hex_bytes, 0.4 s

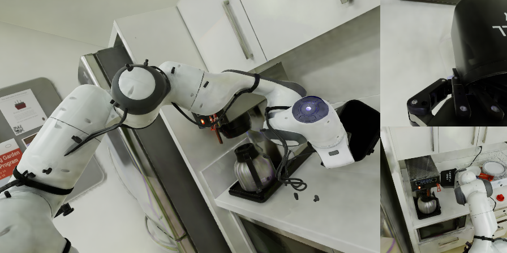R 358 389 651, 38 73 57, 85 -52 10, 6. Camera 472, -6 11 99, 89 45 0

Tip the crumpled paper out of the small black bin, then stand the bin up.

8946E08297918DEB73FF5
